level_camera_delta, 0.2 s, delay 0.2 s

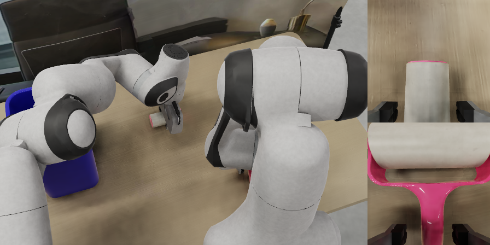R 196 1060 573, 1 100 -8, 99 0 15, 48. L -59 1071 764, -13 99 -5, -32 0 95, 60. Camera 1098, 0 82 57, 100 0 0

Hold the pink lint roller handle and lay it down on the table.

R502513506499498500501 L500500500500500500501
